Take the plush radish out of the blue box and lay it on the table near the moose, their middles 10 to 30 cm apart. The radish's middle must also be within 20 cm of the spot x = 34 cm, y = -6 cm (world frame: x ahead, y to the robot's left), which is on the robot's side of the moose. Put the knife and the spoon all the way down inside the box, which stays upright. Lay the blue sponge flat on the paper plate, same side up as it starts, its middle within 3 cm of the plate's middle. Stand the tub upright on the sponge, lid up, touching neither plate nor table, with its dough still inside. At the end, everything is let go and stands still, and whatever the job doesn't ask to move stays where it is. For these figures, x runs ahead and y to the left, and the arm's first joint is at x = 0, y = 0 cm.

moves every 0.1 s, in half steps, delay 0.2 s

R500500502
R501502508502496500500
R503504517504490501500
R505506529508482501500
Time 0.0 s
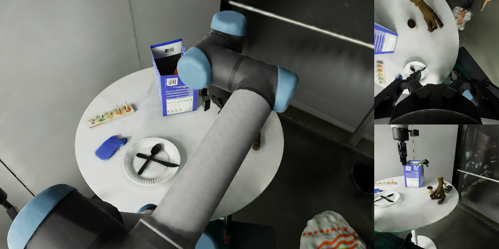C548 R520646384499600498562499422085

R506508544510472502500
R508512556514464501500
R510514569516456501500
R511516581520448500500
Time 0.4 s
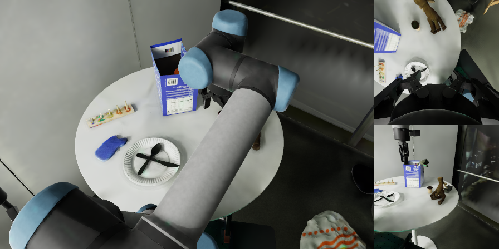C548 R520646388499600502568502427085

R511518592523442498500
R512520602525436497500
R510520608527430495500
R509520616530424491500
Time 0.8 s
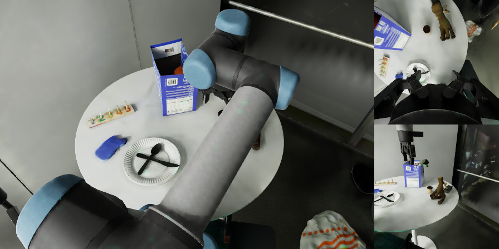C548 R522647397498599511582507444085

R508520620533418488500
R507520625535414486500
R505520627538410483500
R505520629539408479500
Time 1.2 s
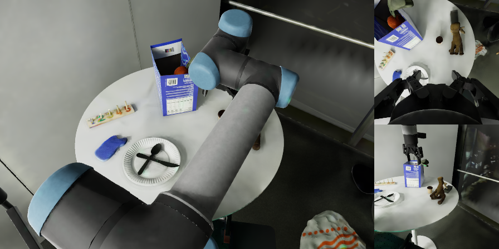C548 R524649411497597523596509474085

R500518630539406475500
R499516628542404471500
R495516627543404467500
R491514623543404463500
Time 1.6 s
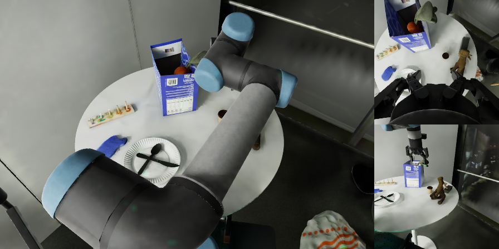C548 R524650427494593537599501513085

R488514620544404459500
R485512613545406455500
R482512609545408453500
R481510602546410452500
